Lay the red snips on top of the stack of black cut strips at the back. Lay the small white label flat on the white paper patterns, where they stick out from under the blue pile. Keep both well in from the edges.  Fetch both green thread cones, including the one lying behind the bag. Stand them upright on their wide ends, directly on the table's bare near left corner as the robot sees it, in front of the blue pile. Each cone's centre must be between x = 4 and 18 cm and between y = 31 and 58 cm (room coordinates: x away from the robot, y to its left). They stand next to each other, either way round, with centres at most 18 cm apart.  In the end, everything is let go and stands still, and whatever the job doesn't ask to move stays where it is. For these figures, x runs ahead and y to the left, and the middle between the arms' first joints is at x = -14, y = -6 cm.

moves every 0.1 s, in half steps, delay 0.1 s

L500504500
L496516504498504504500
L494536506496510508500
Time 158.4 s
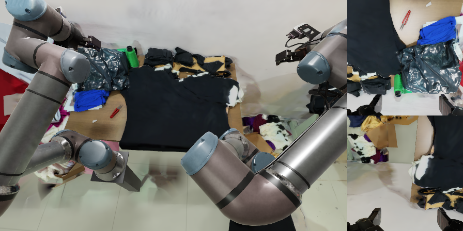C561 R617637388502588548400501504087 L414635399504586550400501507088

L489558511493518514500
L483586513489524519500
L477610513485532523500
L471634512481538527500
L462654508478546529500
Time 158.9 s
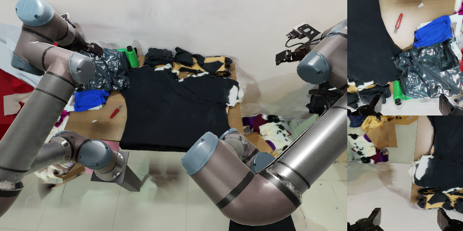C561 R617637388502588548400501504087 L412645400502589546402494516088

L456672500476552529500
L449686491474556530500
L445696477472560528500
L442702463470564528500
L439706449467566524500
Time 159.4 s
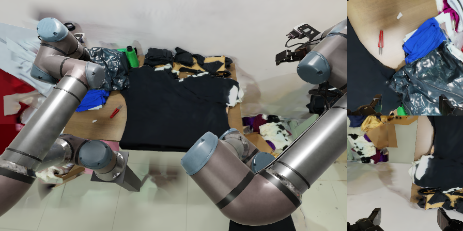C561 R617637388502588548400501504087 L406670400499594534412483543088

L438706435467568522500
L438702423467568518500
L441694411467566514500
L444682403468564510500
L450670397470562506500
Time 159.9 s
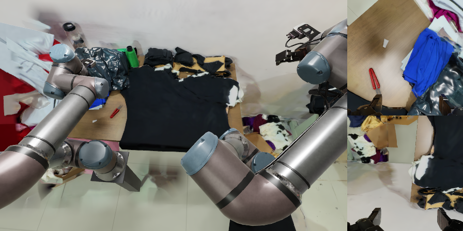C561 R617637388502588548400501504087 L397701390497598519434484574088

L456654394472558504500
L464636396476554501500
L471618404478546499500
L477596413482540499500
L484576429486532497500
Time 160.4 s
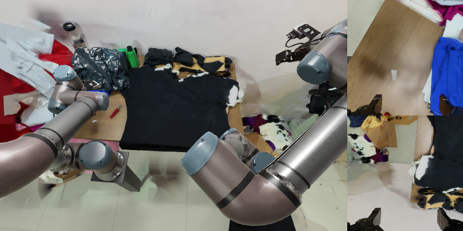C561 R617637388502588548400501504087 L390723375498600505459494591088

L489554447490524499500
L492534464494514498500
L495520480496508498500
L497510490
L500506494
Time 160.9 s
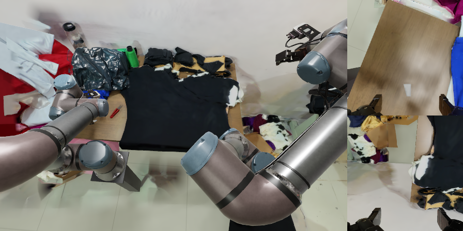C561 R617637388502588548400501504087 L388731368500600500470500595088

L500502498
hold
hold
hold
L500508500500498500460
L500514500500496500460
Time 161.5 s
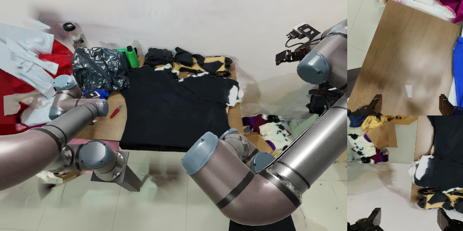C561 R617637388502588548400501504087 L388731367500600500470500596088

L502518500500496500460
L502520500500494500490
L502520500500494500460
L502520500500494502464
L502518500500496502477
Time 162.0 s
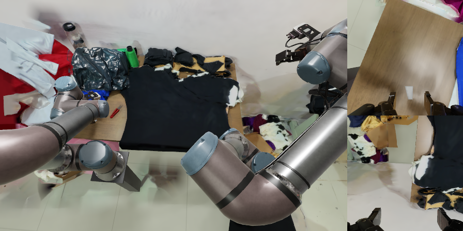C561 R617637388502588548400501504087 L388734367500600500468500595047

L502516500500496502477
L500514500500496500489
L500514502
L500512502
L500512500
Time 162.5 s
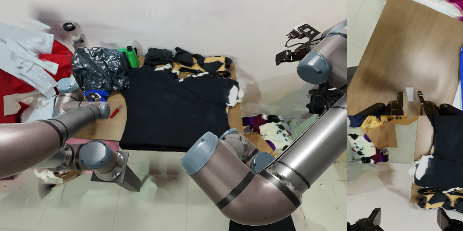C561 R617637388502588548400501504087 L389736367500600500466500594024

L500510500500496500500
L500510500
L500508500
L500508500
L500508500
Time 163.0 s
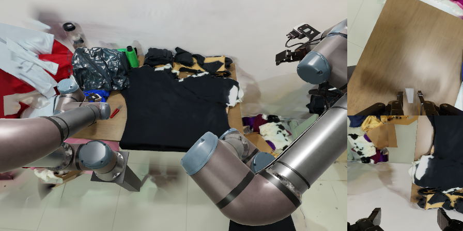C561 R617637388502588548400501504087 L389738367500600500465500594024

L500508500500498500500
L500508500
L500508500
L502508500500496500500
L502508500
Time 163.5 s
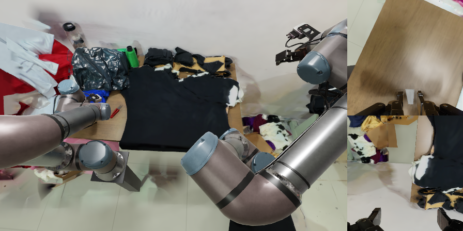C561 R617637388502588548400501504087 L389739367500600500464500593024

L502506500
hold
hold
hold
hold
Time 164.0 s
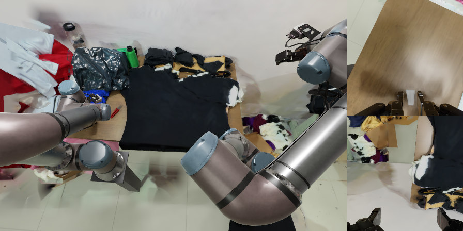C561 R617637388502588548400501504087 L389740367500600500463500593024

hold
hold
L498500500
hold
hold
hold
hold
L500500502
L500502502
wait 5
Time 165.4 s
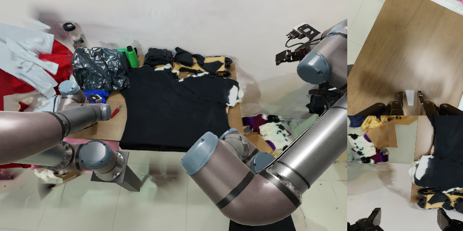C561 R617637388502588548400501504087 L389740368500600500463500593024

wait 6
L500502498
hold
hold
hold
hold
hold
L500500500
L500498500
hold
hold
L500498500500500500484
L500498500500500500484
L500498502500500500484
hold
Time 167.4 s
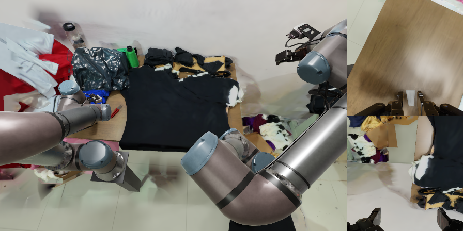C561 R617637388502588548400501504087 L389740367500600500463500593018

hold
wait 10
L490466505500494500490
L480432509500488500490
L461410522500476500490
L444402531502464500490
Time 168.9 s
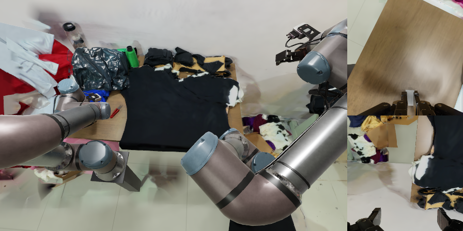C561 R617637388502588548400501504087 L388737368500600499461501592012

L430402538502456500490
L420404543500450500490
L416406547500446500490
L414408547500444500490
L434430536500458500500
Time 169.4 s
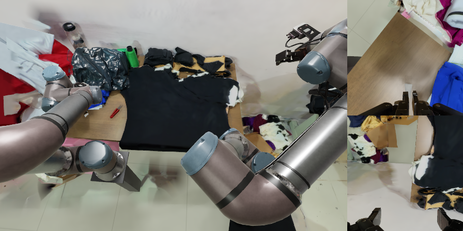C561 R617637388502588548400501504087 L378723374500600500442500581005

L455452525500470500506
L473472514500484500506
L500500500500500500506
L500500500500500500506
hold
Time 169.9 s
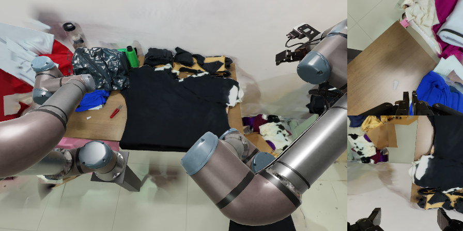C561 R617637388502588548400501504087 L372716378500600500431500572007

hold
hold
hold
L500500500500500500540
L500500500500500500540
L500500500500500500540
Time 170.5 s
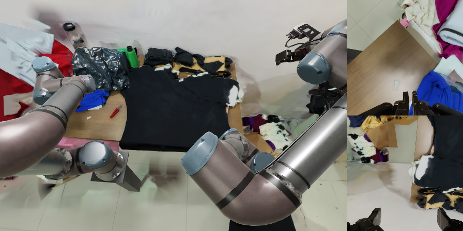C561 R617637388502588548400501504087 L372716378500600500431500572008

L500500500500500500540
L500500500500500500528
L500500500500500500514
hold
hold
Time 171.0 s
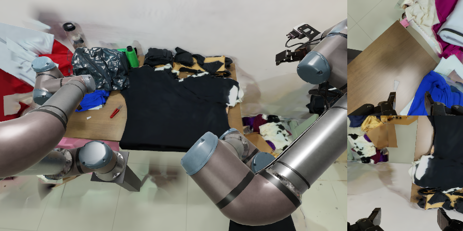C561 R617637388502588548400501504087 L372716378500600500431500572049

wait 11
L510518495500510500500
L529560486500530500500
L550598471500548500500
L554608467500554500500
L544586471500542500500
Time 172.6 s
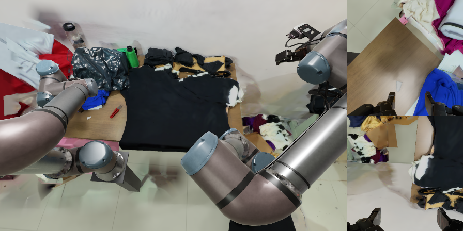C561 R617637388502588548400501504087 L375722376500600500438500579050

L529558478500528500500
L515532487500516500500
L508516494500508500500
L504508496
L502504498
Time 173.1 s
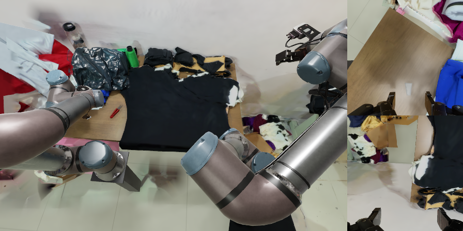C561 R617637388502588548400501504087 L379731373500600500451500587050

hold
hold
hold
hold
L500506500500500500474
L500512500500500500474
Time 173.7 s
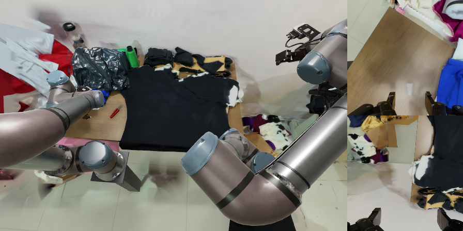C561 R617637388502588548400501504087 L379731373500600500451500587050

L500518500500500500474
L500522500
L500522500500500500488
L498522500
L498520500
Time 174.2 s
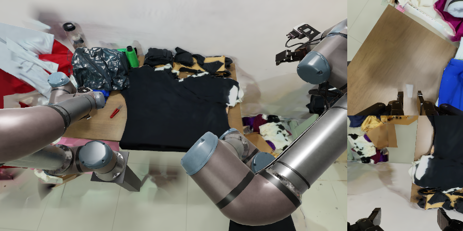C561 R617637388502588548400501504087 L379734373500600500451500587023

L498518500
L500516500
L500514500
L500514500
L500512500
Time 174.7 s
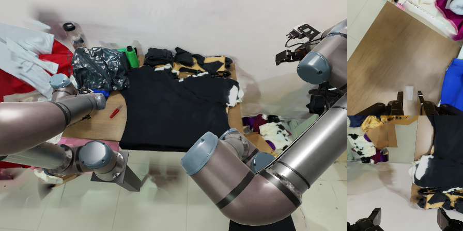C561 R617637388502588548400501504087 L379736373500600500452500588024

L500510500
L500510500
L500510500
L500508500
L500508500
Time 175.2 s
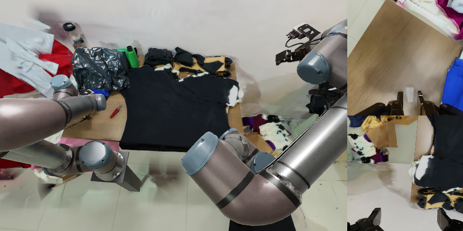C561 R617637388502588548400501504087 L379738373500600500452500587024

L500508500
L500508500
L500508500
L500508500
L500508500500502500500
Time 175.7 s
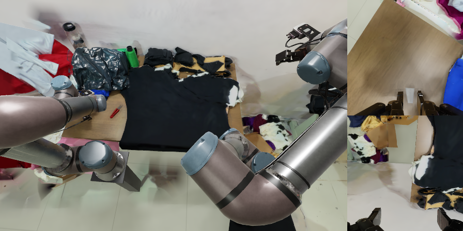C561 R617637388502588548400501504087 L379739373500600500452500587024

L500508500
L500506500
hold
hold
hold
